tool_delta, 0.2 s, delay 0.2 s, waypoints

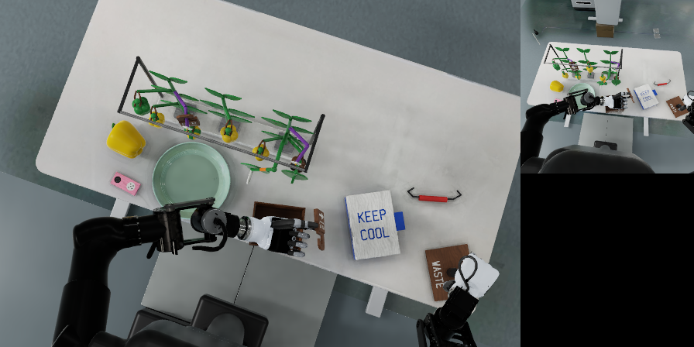R 485 1503 -47, -13 98 13, 71 0 70, 69, tips -27 104 191, -29 190 205, -38 125 157, -59 130 148, -79 136 140. L 130 1362 59, 92 -37 10, 38 92 -12, 41, tips 9 109 197, 11 184 203, 23 127 151, 45 133 146, 66 138 140. Camera 1560, 0 99 13, 100 0 0

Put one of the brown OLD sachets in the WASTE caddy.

R499500501500500500506t500501500i500499500 L509522481488535540485t500500500i500500500
